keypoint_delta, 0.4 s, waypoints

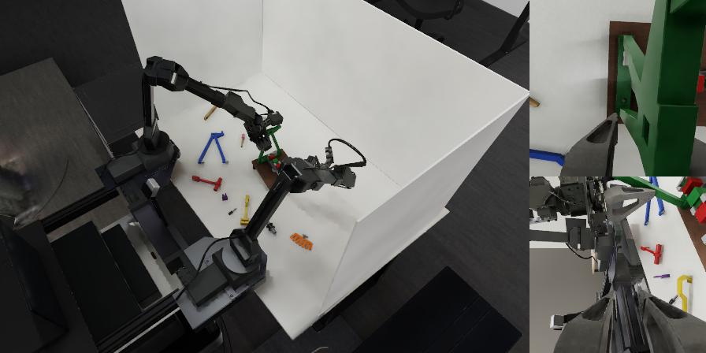R 95 1027 772, -89 22 41, 23 97 -1, 19. L -11 1094 929, 21 97 13, 48 1 -88, 18. Camera 1231, 0 81 58, 100 0 0

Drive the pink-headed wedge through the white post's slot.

R500500499499496502501505502 L490461498503499495499499503
